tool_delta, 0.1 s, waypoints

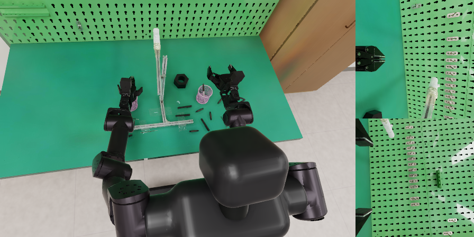R 310 829 709, -23 -4 97, 97 9 23, 112. L -141 966 672, 4 23 97, 100 -1 -4, 2. Camera 1154, 10 90 42, 99 -11 0

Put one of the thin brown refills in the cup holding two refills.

L444500479500495504498
